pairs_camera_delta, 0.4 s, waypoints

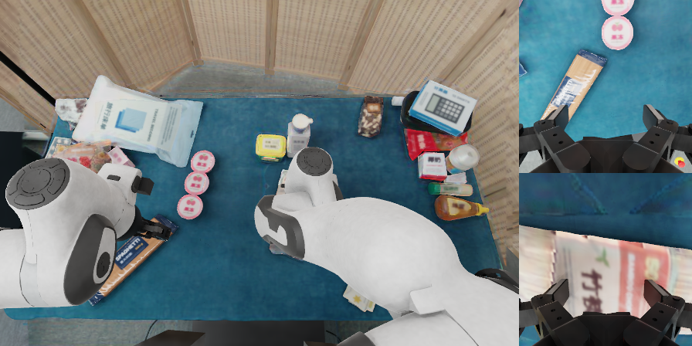R 104 93 885, -1 36 93, -3 93 -36, 85. L -255 128 645, 0 36 93, 98 18 -7, 85. Camera 879, 0 -36 -93

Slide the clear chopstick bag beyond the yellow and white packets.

R: position x=+83 y=+9 z=+6 rotation rx=-1.2 ry=+3.6 rz=+7.8 grip=-1 | L: position x=+0 y=+0 z=+0 rotation rx=-0.1 ry=+0.0 rz=+0.0 grip=+1
